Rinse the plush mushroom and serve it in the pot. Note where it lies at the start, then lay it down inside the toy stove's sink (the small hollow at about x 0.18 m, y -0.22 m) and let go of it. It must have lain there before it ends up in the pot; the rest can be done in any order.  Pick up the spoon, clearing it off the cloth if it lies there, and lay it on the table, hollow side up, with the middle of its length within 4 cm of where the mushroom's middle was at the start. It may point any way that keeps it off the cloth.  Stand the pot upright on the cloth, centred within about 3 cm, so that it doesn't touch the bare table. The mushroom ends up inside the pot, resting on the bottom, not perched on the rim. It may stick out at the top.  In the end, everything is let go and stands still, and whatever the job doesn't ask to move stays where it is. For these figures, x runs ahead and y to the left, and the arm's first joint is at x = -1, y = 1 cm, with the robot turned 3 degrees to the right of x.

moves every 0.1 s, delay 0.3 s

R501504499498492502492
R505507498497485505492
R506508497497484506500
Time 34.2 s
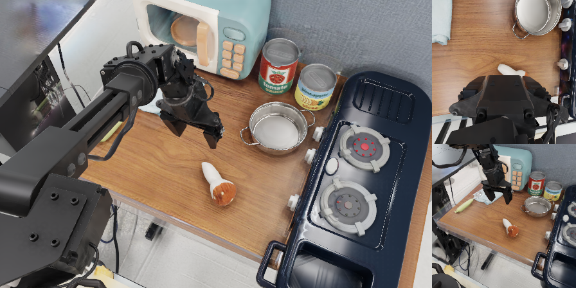C559 R492630332522597503412519544051

R508509496497485505500
R508509497497484505500
R507510497496484505500
R507510497495484504500
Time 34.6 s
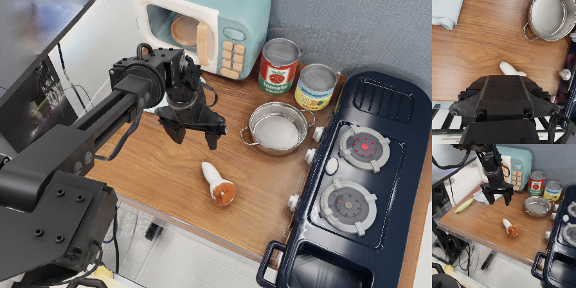C559 R492632331515599502404514522044

R507509497495485503500
R507509497495485503500
R507508498495484503500
R506504499497492502500
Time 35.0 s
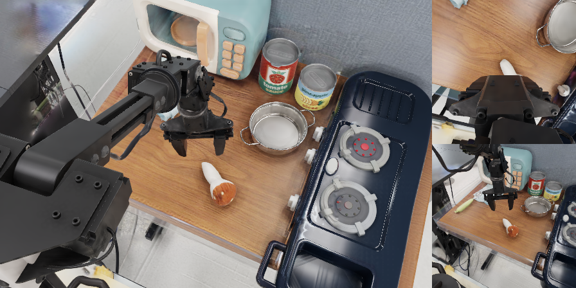C559 R493637329508600496401508492044

R506503499497493501500
R506504499496489501500
R506504499496490501500
R506505498496490501500
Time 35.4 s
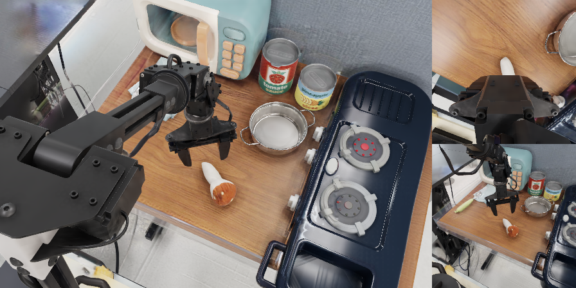C559 R494639328506599492403504476044

R506505499495488501500
R506503499496490500500
R506501500499496499500
R505499500
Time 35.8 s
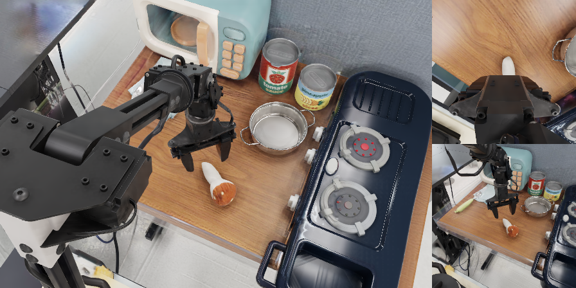C559 R495641327504599486408499461044

R505499501
R504499501
R504499501
R505499501
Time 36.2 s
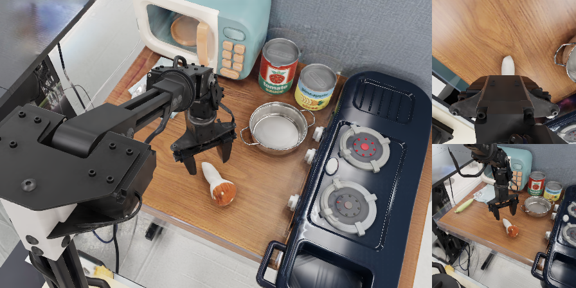C559 R495642326505599484411497455044

R504499501
R502499501
hold
hold
hold
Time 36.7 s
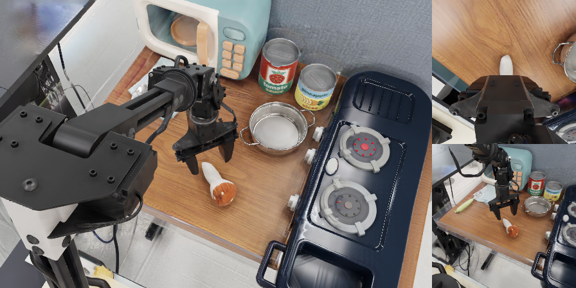C559 R496642326506599484411498455044

R501509500
R501517500
R500519499
R499512498
R500511497
R500510498
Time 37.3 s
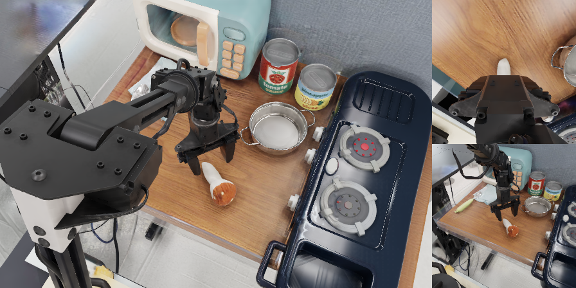C559 R497645327506599485411499455044

R500511498
R499510498
R500509498
R500509498
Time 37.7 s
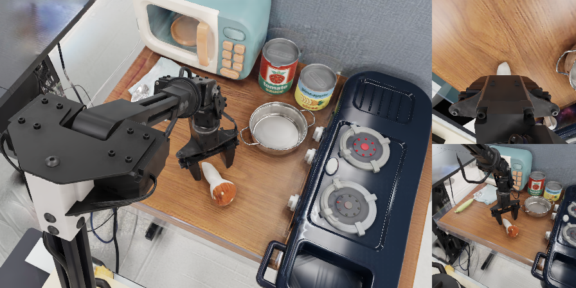C559 R497649327506599485411498454044

R500509499
R499506498
R499503498
hold
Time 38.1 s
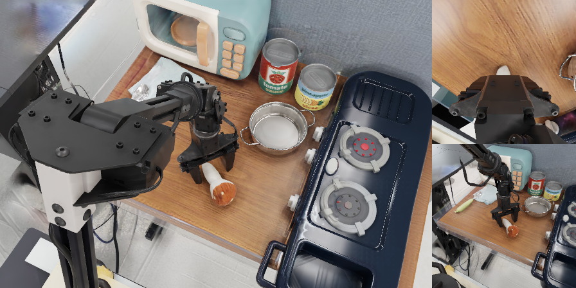C559 R497652327506599485411498454044

hold
hold
hold
R500501499500500500460
R500501499500500500460
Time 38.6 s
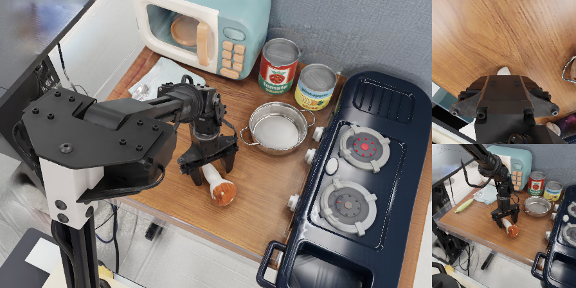C559 R497653327506599484411498454044

R500501499500500500471
R500501499500500500485
R500500500500501500485
R500500500500500500485
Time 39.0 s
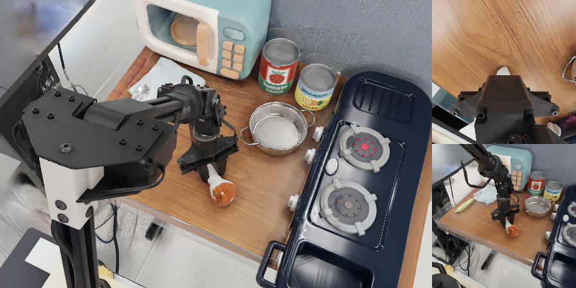C559 R497653327506599484411498454015

R500489501
R501477501
R501471501
R501468505
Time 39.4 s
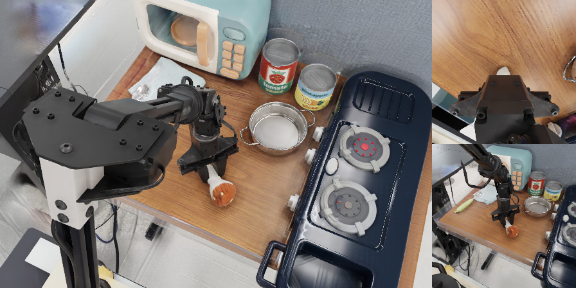C559 R497654326506599484411498454015

R501479504
R500491503
R499497501
R499497501
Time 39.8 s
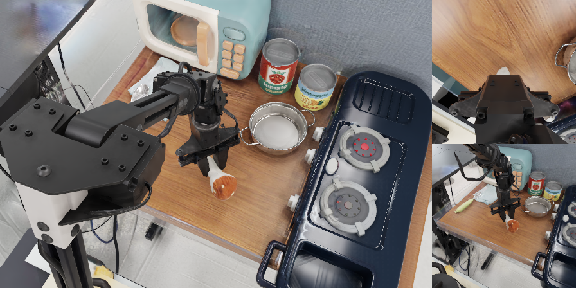C559 R497645326507598482411498455015

R499497501
R499497501
R500498501
hold
hold
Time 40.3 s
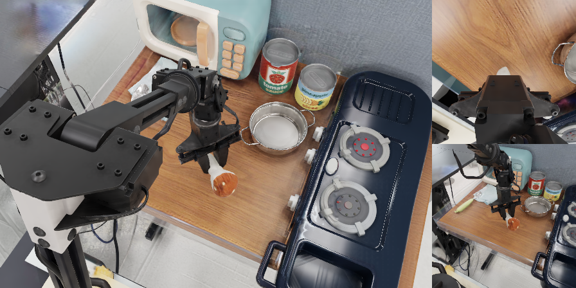C559 R497644326507598483411498454015

hold
R507492491500497500490
R515484480500494500490
R522484474501495500490
R523489470500495500490
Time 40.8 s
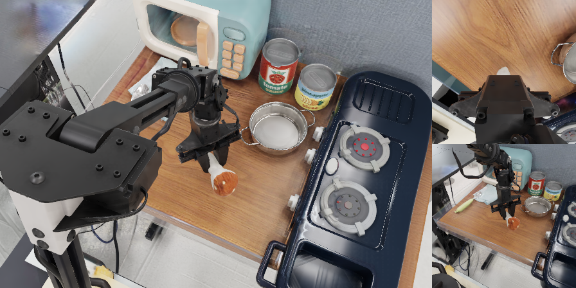C559 R497643326507598483412498453015

R524492468499494499490
R518494476499495499490
R518494476500495499490
R521493473500492499490
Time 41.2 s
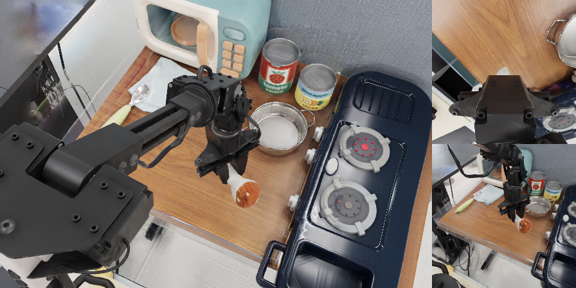C559 R505637317507599485417497444015

R524492469500493499490
R519494477500496499490
R518495477500495499490
R520494473500491499490
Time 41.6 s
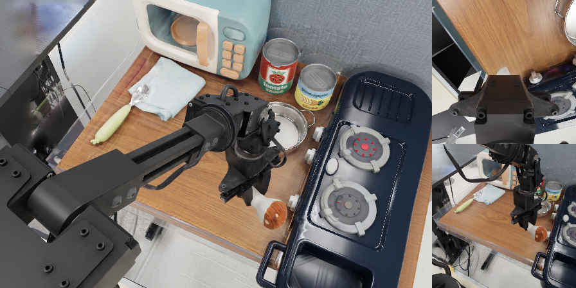C559 R513634308508599486425497434015

R524492468500491499490
R519494475500495499490
R519499476500494498490
R521504473500489498490
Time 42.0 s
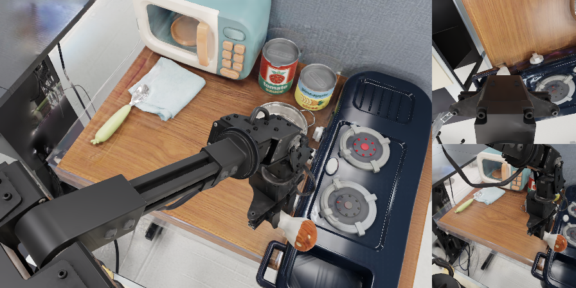C559 R520632299509599488434497425015

R524505468500489499490
R515504478500495500490
R507517488500498500490
R505528493500494500490
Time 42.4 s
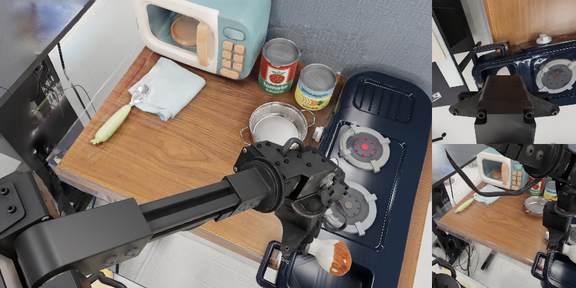C559 R529631289512599490447498415015

R502531494499493501490
R501526493499495501490
R500520496
R500518497
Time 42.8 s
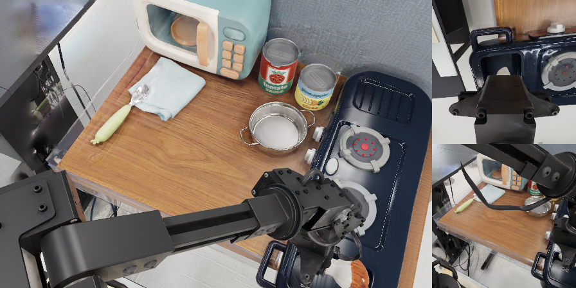C559 R533637285515599493454500411015

R499515498
R498513498
R499511498
R500510498
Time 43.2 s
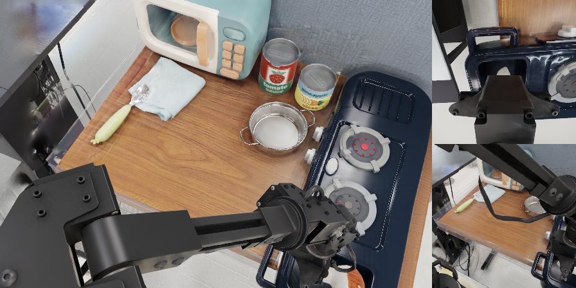C559 R534643284515599493457500410015

R499510498
R499511498
R499509498
R499505498
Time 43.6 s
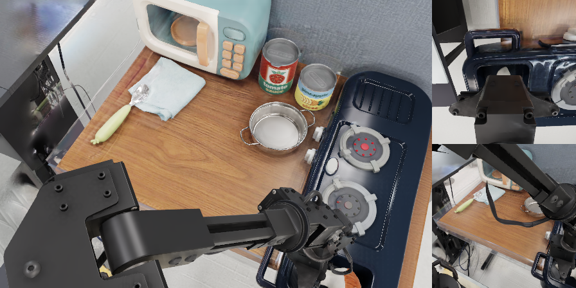C559 R534647284515599493458500409015

R500503499
R500502499
R499503499
R499503499
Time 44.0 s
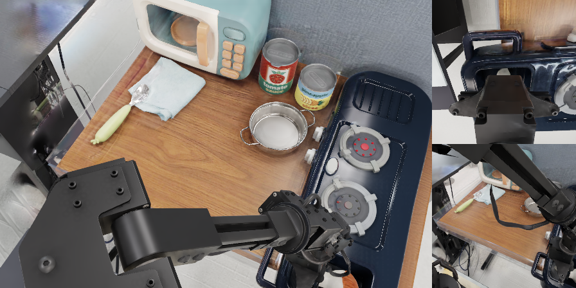C559 R534649284514599493458499409015

R500502499
hold
hold
hold
R500500500500500500519
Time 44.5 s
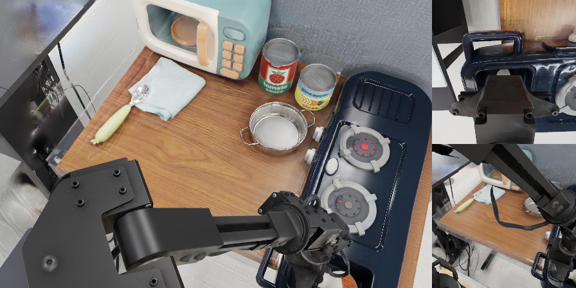C559 R533649284514599492458499409015

R499500499500500501519
R500500499500500501515
hold
hold
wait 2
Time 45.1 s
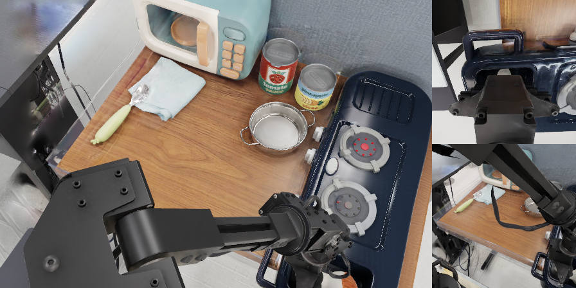C559 R534649284514599492457499410033

R499484501
R499469501
R487462513500495499500
R476463526501490499500
R471477532502488499500
R470492531502489500500
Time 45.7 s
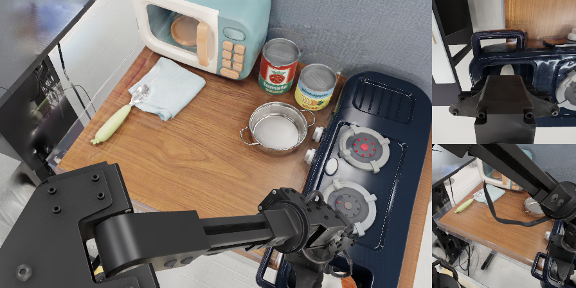C559 R532644283512599490457496410033

R469500528501490501500
R479500520501493501500
R479501519501492501500
R474501523501491501500
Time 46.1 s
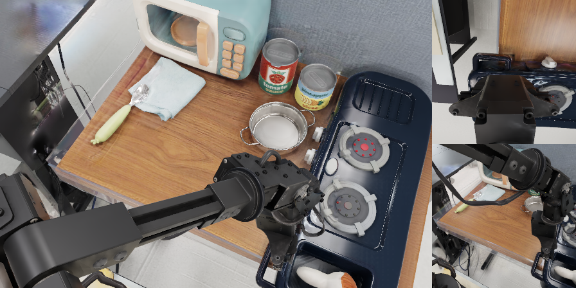C559 R522636293514599493470498405033

R469502527501490501500
R478501520501492500500
R478501519500492501500
R474501523501491501500
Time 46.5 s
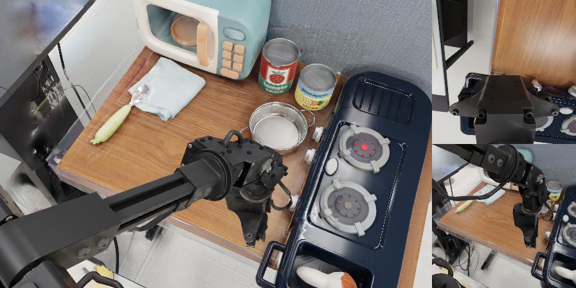C559 R513637301513599495480498402033

R469502528501488502500
R478501519500491501500
R478501519500491501500
R474502523500490502500
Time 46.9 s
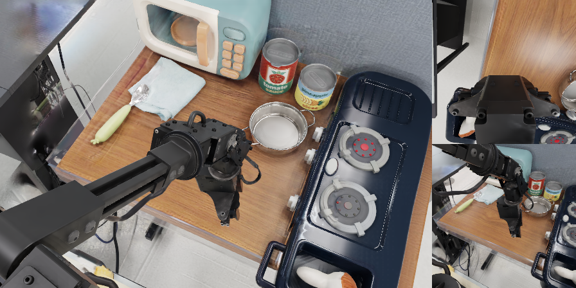C559 R504638308512599497491498400033

R469503527501488502500
R477502519500491501500
R478502518500490501500
R474502523500488502500
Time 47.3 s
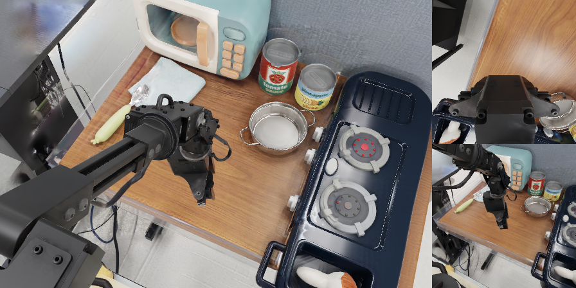C559 R495638316511599499504498400033

R468503527500486502500
R478502517500490501500
R478502516499490502500
R474501522499487502500
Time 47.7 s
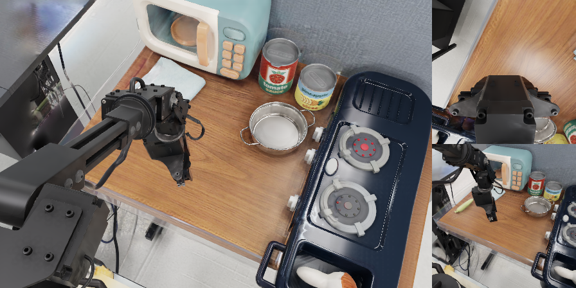C559 R486639324509600501517499401033

R472502523499486502500
R470503522499485502500
R469504523499483502500
R475503519499486502500
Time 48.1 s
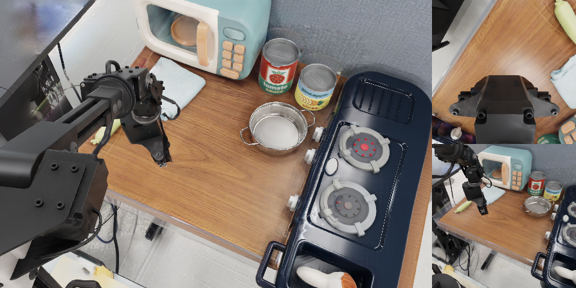C559 R478640331508600501531499405033

R474503519499485502500
R473502521499483502500
R477502516499487502500
R480504514499488502500
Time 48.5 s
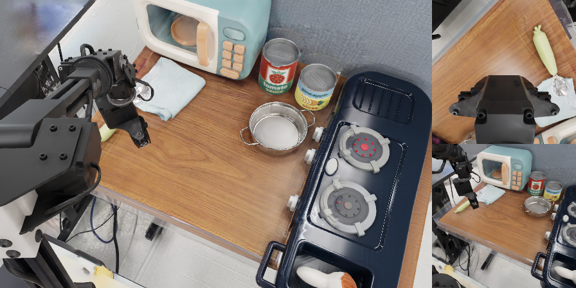C559 R468641340505600502549499413033

R482504513498488502500
R482504512498489501500
R486503509499491501500
R490505506499492501500
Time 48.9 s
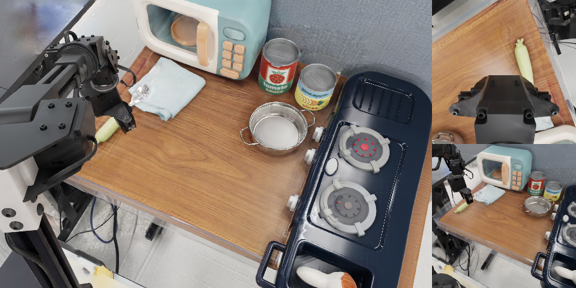C559 R461642346502600501564499424033

R492507503499492501500
R492507502499493501500
R492505503500494501500
R493505504500494501500
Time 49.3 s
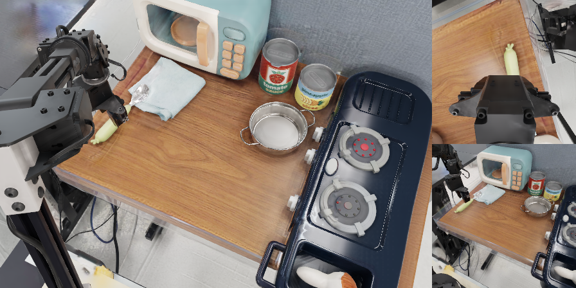C559 R457644350502600500573499432033

R493506504500493501500
R494505504500494501500
R495502503500497501500
R496500502
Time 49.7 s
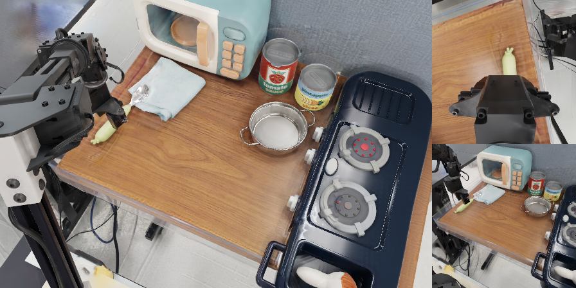C559 R455647350501600498578498438033

R496499501
R496499501
R497499501
R498499500
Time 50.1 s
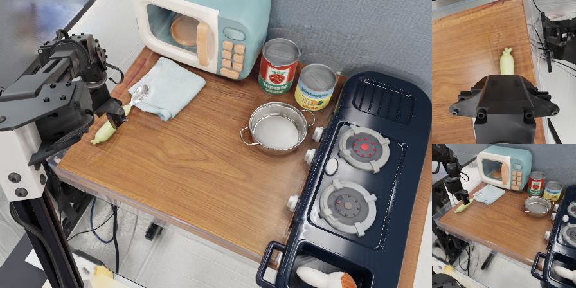C559 R455648351501600498580498440033

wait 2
R500506500500500500508
R502510500500500500508
R502512500500500500505
R503510500
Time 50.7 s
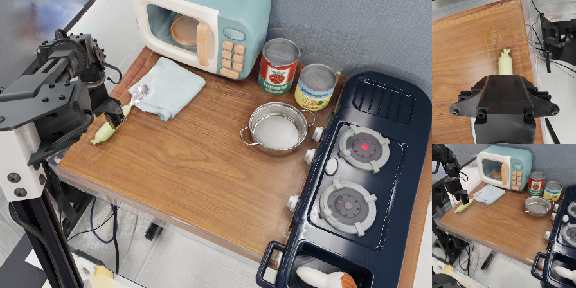C559 R454648351500600498581498441035

R503509500
R503509499
R503509499
R503508499
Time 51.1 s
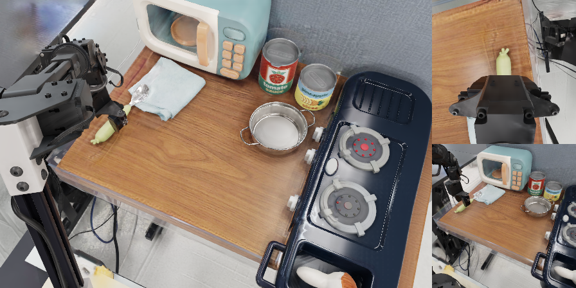C559 R454651352500600499581499441041

R503505499
R502503499
R502501500
R502501500
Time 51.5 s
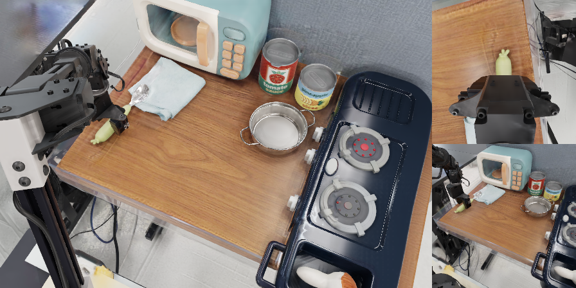C559 R454653352500600499581499442041

R502502499
R502501499
R502501499
hold
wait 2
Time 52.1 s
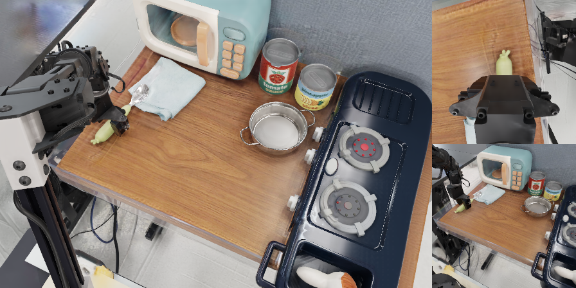C559 R454654352500600499581499442041

hold
R501500500500500500460
R501500500500500500460
R500500501500500500473
R500500500500500500478
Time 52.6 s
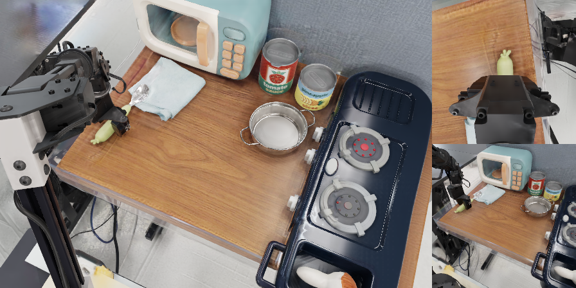C559 R454654352500600499581499442034

R500500500500500500478
R500500500500500500478
R499485501
R498470501
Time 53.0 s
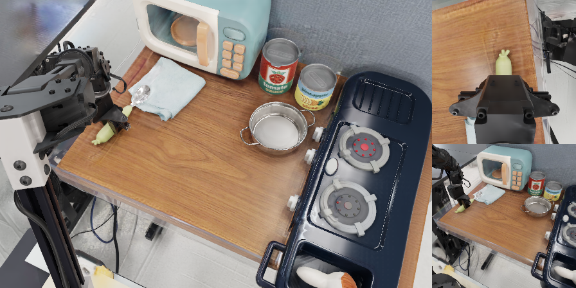C559 R454654352500600499581499442022

R498477501
R499486504
R499497501
R499498500
R499498500
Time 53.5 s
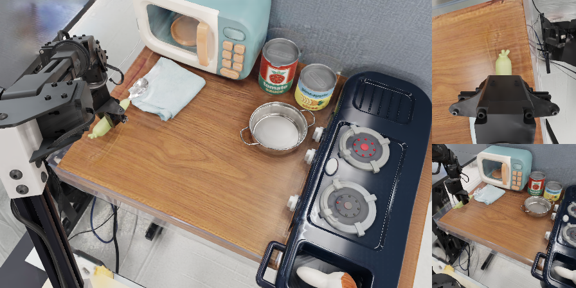C559 R454649351500600498581499442022

R499498500
R500498500
R500498500
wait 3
R510496492500504500490
R521493483500508500490
R528495477500511500490
R531498477501514500490
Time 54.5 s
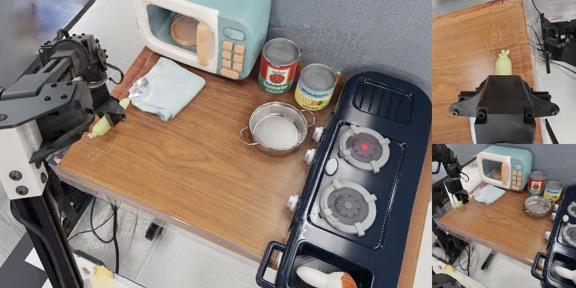C559 R454648351500600498581499442022

R531499477501514500490
R522500484501509500490
R523500484501510500490
R526501479500512500490
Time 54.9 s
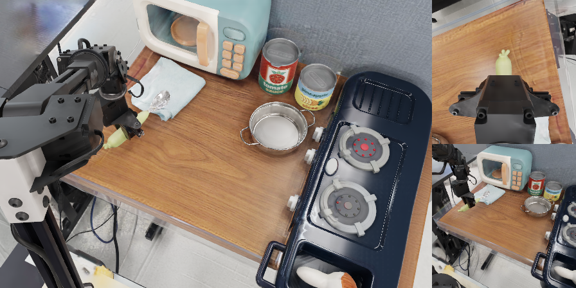C559 R464646343499600497572498431022

R530501476500514500490
R521501485501510500490
R521501485501511500490
R526501480501514499490
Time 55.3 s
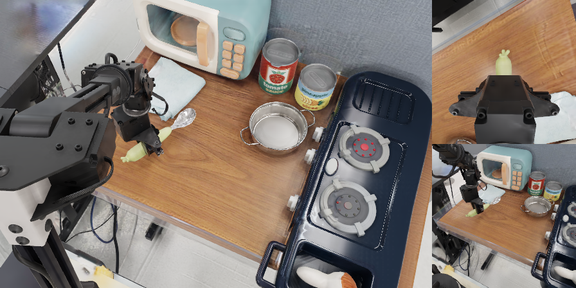C559 R473646335499600497562498422022

R527501478500515499490
R526503480500515500490
R523505482501514500490
R520506484500513500490
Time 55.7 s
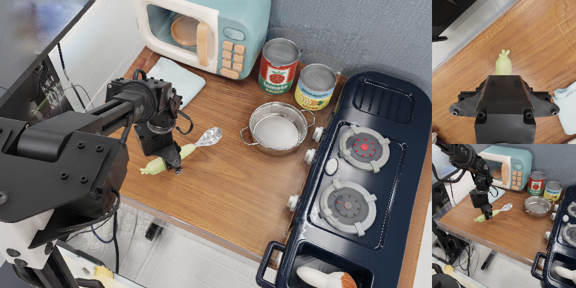C559 R482646328498600497549498413022

R515505488500510500490
R510508492501506499490
R506511494500504499490
R504511496499503500490
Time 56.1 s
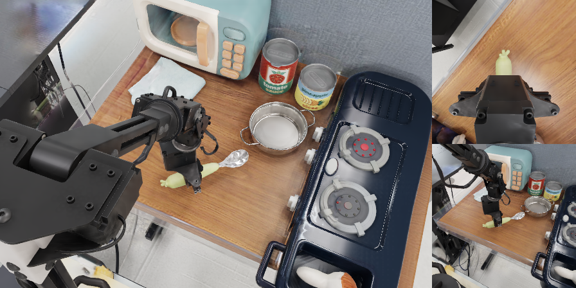C559 R490648322498600498534498406022

R503510496500503500490
R502510496
R502509496499503500490
R502510496499503500490
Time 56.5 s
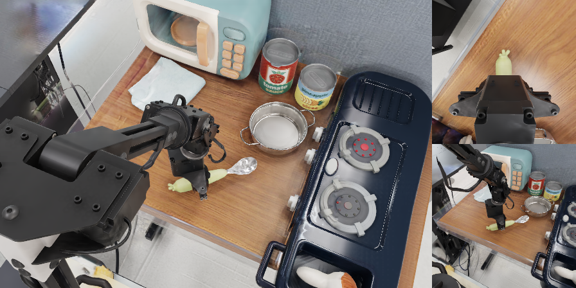C559 R493650321499600500529500404022

R502509496
R501506497
R501503498
R501503498
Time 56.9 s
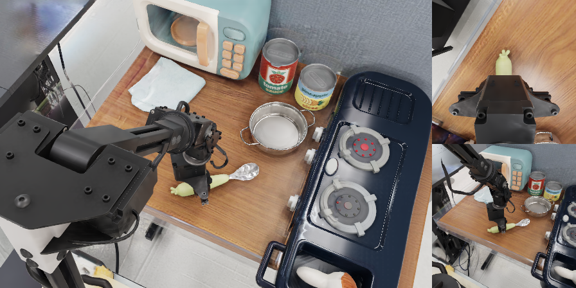C559 R493652321499600500526500403022

R501503499
R500503498
hold
hold
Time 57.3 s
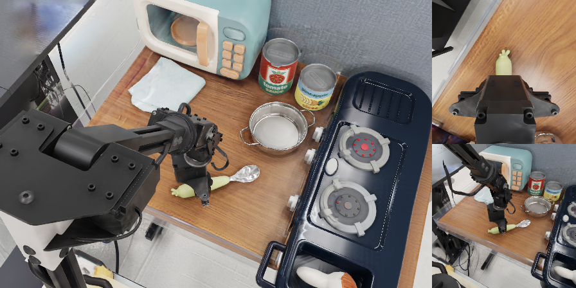C559 R493653320499600499526500403022

hold
hold
R500500500500501500514
R500500500500500500514
